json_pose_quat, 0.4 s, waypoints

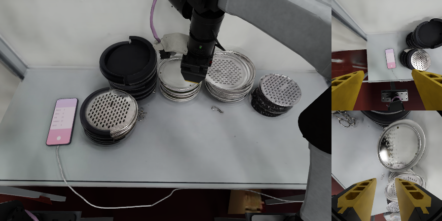R 371 -79 158, 11 0 -99, 96 -24 11, 38. L 272 348 323, 47 -1 -88, -3 -100 -1, 94. Camera 34 -3 541, 49 0 -87, 1 -100 1
{"right": {"position": [0.371, -0.079, 0.158], "rotation": [0.033, 0.787, 0.614, 0.043], "gripper": 0.038}, "left": {"position": [0.272, 0.348, 0.323], "rotation": [0.001, 0.970, -0.016, 0.244], "gripper": 0.094}}

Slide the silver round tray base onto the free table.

{"right": {"position": [0.369, -0.042, 0.133], "rotation": [0.004, 0.706, 0.708, -0.001]}}
